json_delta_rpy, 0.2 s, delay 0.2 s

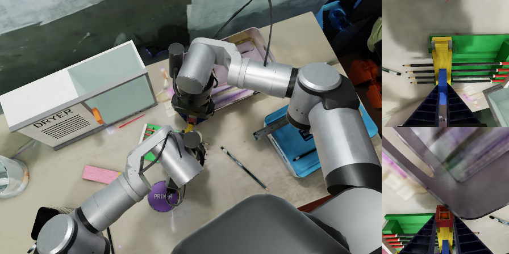R 390 -152 43, -9 11 -99, -73 -68 0, 28. L 334 -92 67, 16 -16 -97, 73 69 0, 12. Camera 172 -11 982, 21 -13 -97, -53 -85 0

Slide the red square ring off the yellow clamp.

{"right": {"position": {"x": 0.8, "y": 0.9, "z": 0.3}, "grip": 0.20}, "left": {"position": {"x": 0.1, "y": -0.3, "z": 0.8}, "rotation": {"roll": -0.2, "pitch": -0.2, "yaw": -0.1}, "grip": 0.00}}
